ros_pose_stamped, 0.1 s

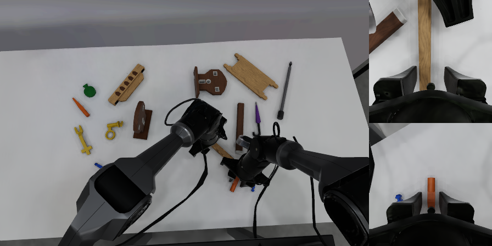R 236 -145 15, -26 14 -95, 48 88 0, 29. L 352 -64 31, -6 -15 -99, -71 70 -7, 43. Camera 177 18 774, 31 -1 -95, -3 -100 0
right_pose: {position: {x: 0.2364, y: -0.1451, z: 0.0150}, orientation: {x: -0.242, y: -0.959, z: -0.039, w: 0.145}}
right_gripper: {position: 0.0290}
left_pose: {position: {x: 0.3525, y: -0.0641, z: 0.0312}, orientation: {x: 0.380, y: -0.921, z: 0.059, w: 0.054}}
left_gripper: {position: 0.0427}

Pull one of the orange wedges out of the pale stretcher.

right_pose: {position: {x: 0.2365, y: -0.1450, z: 0.0150}, orientation: {x: -0.242, y: -0.959, z: -0.039, w: 0.145}}
right_gripper: {position: 0.0292}
left_pose: {position: {x: 0.3553, y: -0.0688, z: 0.0262}, orientation: {x: 0.377, y: -0.922, z: 0.071, w: 0.049}}
left_gripper: {position: 0.0416}
